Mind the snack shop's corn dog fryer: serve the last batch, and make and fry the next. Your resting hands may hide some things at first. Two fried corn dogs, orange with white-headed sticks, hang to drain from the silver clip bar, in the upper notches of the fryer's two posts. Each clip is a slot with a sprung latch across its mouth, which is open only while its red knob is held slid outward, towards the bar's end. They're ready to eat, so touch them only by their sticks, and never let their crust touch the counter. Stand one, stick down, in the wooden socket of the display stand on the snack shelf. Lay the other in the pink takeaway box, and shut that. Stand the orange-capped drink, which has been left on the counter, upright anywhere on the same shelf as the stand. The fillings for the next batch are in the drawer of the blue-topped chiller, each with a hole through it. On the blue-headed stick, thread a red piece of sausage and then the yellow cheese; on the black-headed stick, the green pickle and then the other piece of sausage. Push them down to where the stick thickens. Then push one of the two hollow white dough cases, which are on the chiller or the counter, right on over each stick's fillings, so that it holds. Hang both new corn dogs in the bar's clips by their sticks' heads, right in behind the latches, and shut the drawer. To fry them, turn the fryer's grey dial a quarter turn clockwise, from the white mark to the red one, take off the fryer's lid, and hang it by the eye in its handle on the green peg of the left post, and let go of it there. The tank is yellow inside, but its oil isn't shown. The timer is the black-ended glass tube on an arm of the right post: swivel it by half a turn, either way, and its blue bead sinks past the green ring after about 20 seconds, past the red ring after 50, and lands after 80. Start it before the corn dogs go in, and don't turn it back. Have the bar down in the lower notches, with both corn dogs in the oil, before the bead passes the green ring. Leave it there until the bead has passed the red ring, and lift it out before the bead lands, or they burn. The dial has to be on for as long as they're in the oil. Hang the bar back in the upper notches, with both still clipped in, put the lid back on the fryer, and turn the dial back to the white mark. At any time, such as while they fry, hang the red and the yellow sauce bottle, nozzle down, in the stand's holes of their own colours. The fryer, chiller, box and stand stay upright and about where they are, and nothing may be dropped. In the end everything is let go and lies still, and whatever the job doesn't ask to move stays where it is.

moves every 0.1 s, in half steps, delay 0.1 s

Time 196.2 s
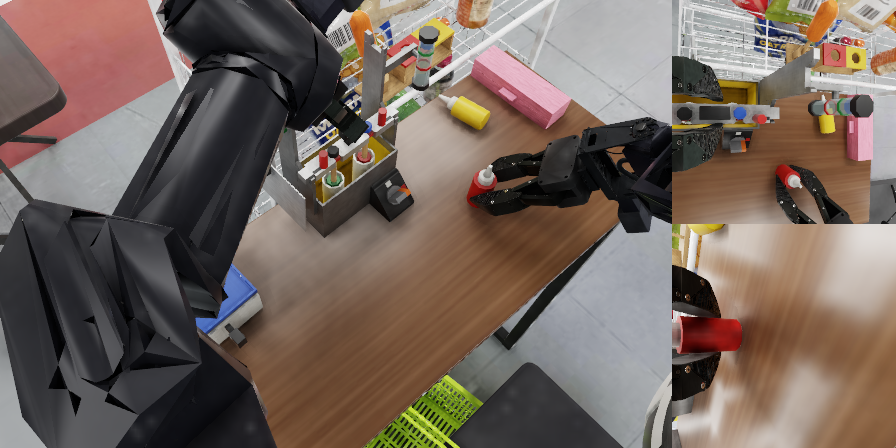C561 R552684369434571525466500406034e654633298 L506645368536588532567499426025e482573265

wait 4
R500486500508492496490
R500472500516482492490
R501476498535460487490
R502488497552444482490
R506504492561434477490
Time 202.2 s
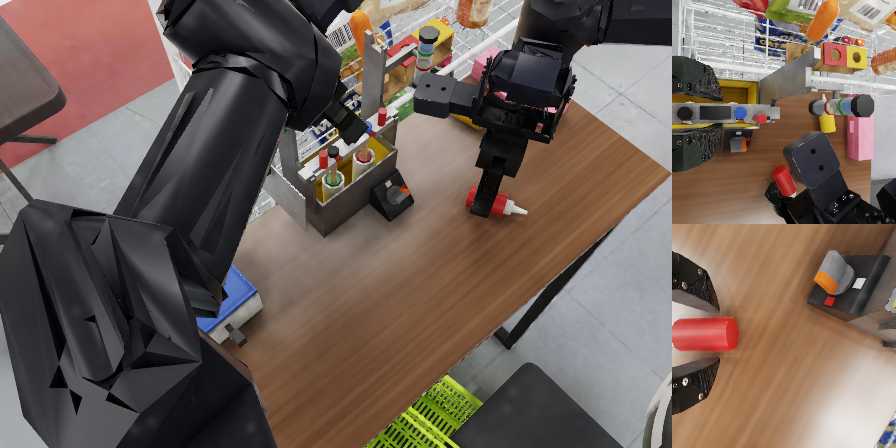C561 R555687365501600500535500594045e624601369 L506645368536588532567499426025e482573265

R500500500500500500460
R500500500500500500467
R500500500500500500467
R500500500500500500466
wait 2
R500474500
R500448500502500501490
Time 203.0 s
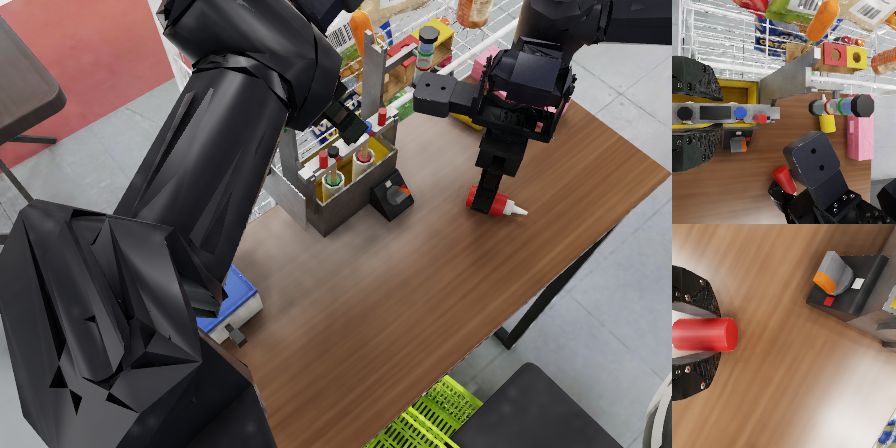C561 R556686365501600499535500594034e626600369 L506645368536588532567499426025e482573265

R492432527514504514490
R490432545526508525490e573462524
R479430575536514538490e594468516
R469430598544516547490
R463440606540516549490
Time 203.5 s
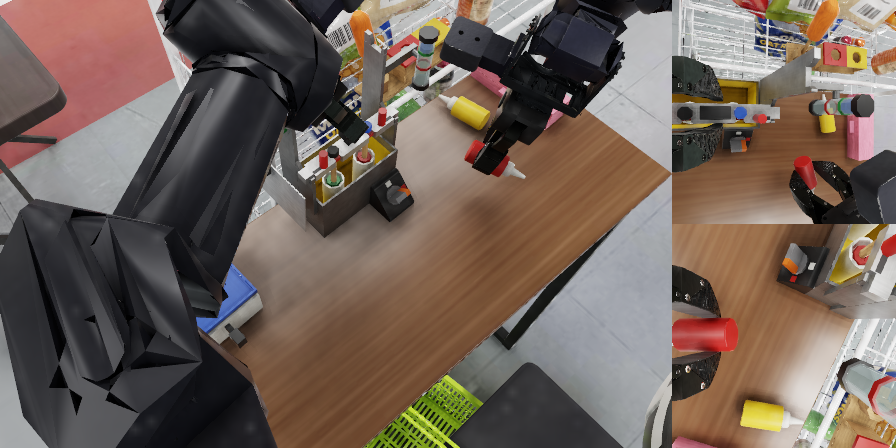C561 R552670378481596522544489589034e639594373 L506645368536588532567499426025e482573265

R461450604537514547490
R458458609534514544490
R458464609533514546490
R458472612533514549490
R459480610532512550490
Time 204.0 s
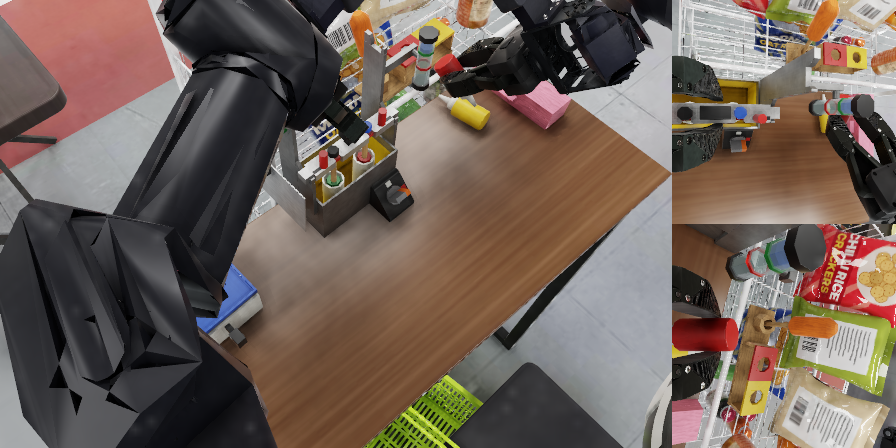C561 R540657408449566555562484577034e654596369 L506645368536588532567499426025e482573265

R462492607532510553490
R461500602535510556490e471588447
R475514574530508549490e453596437
R488520554523508546490
R499516537517506534490
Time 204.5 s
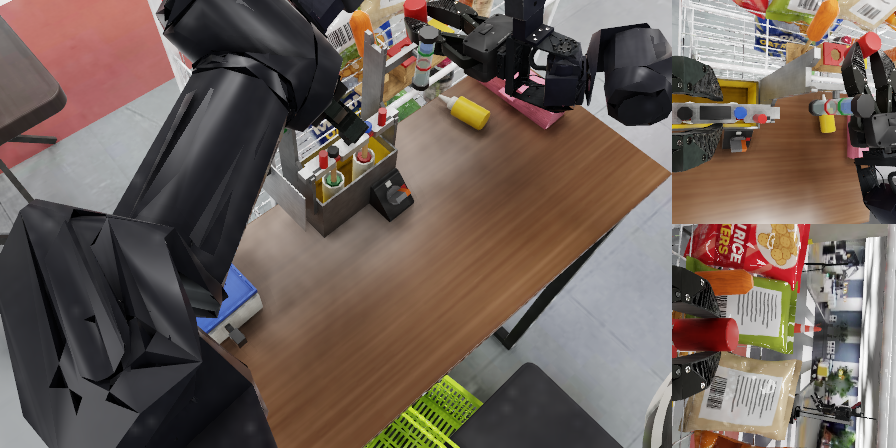C561 R528652431432516571572495569034e650612359 L506645368536588532567499426025e482573265

R503516522513504523490
R503508515507504511490
R504506508
R502496504
R500496503
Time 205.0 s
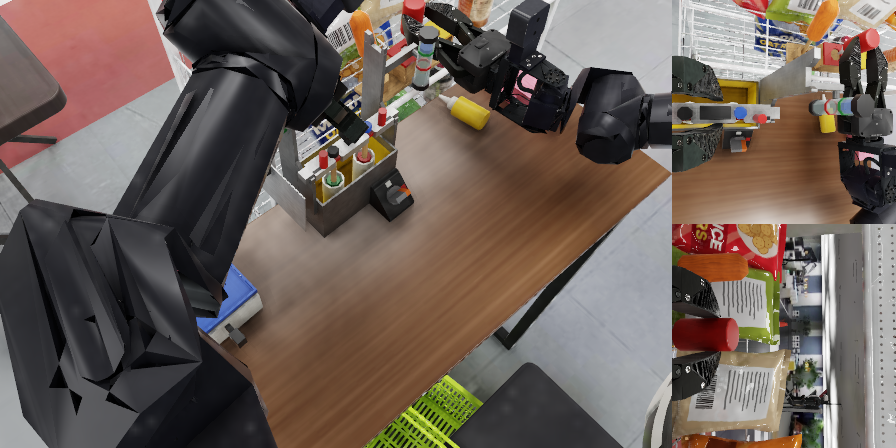C561 R528655435432501574574500568034e641620352 L506645368536588532567499426025e482573265

R500496503
R500498503
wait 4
R501514498503500502490
R504530498505498504490
R505544497
R507542501
R502528501
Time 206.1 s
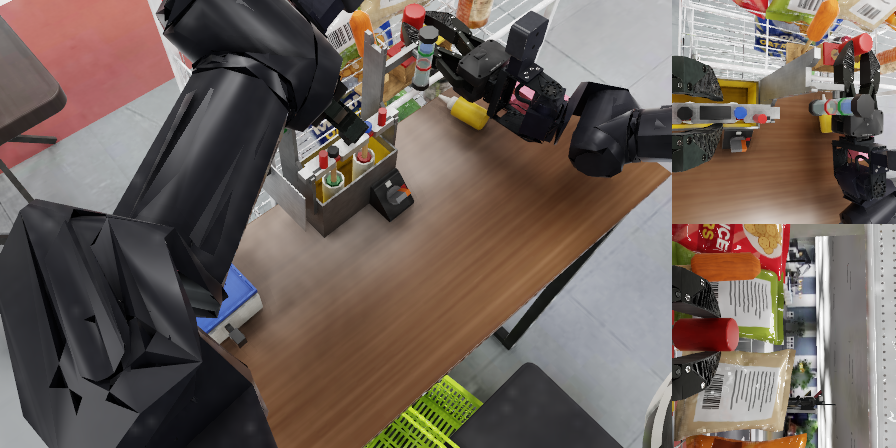C561 R529660435432498573573500568034e636622349 L506645368536588532567499426025e482573265

R500518503
R499508504
R498508503
R499508502
R500512500
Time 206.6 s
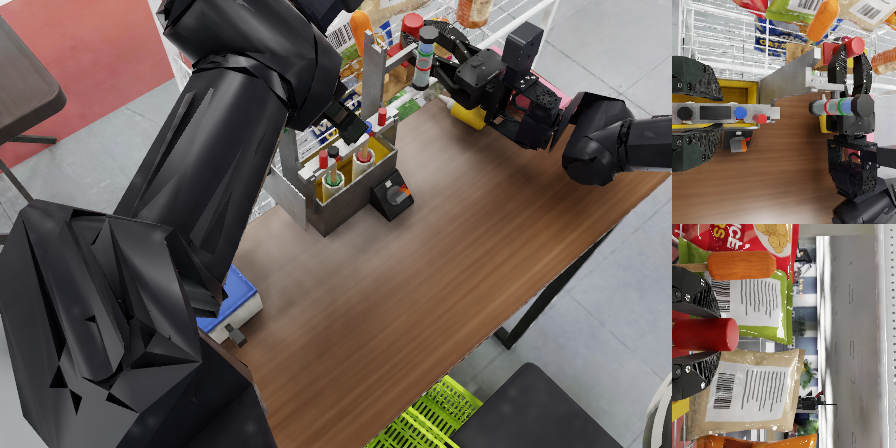C561 R529664435432498573573500568034e632624347 L506645368536588532567499426025e482573265

R500512500
R499508502
hold
hold
hold
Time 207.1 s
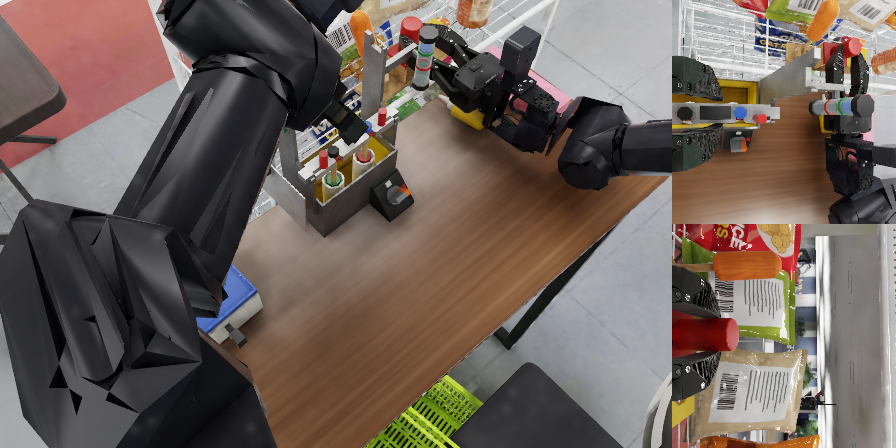C561 R528665435432498573573500568034e630624347 L506645368536588532567499426025e482573265

hold
R500502500500500500514
R500502500500500500510
R500502500500500500509
hold
hold
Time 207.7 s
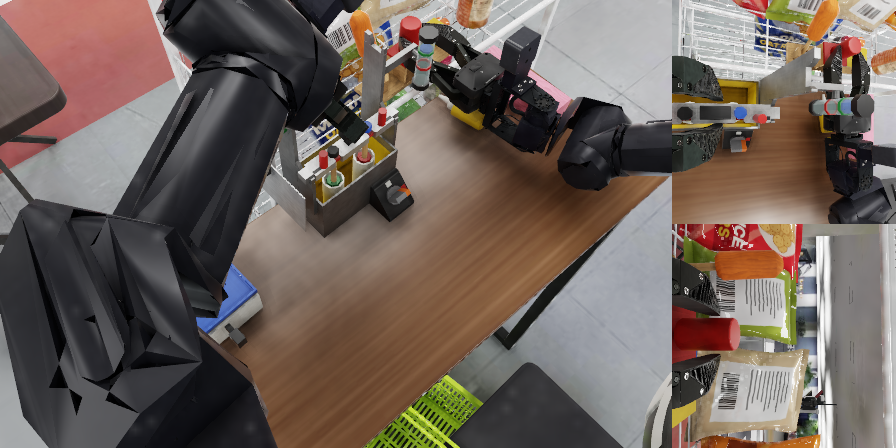C561 R528666435432498573573500568042e631624347 L506645368536588532567499426025e482573265

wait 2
R516488482
R532478466
R542488449493498492500
R544498441487496487500
R556516429471490469500
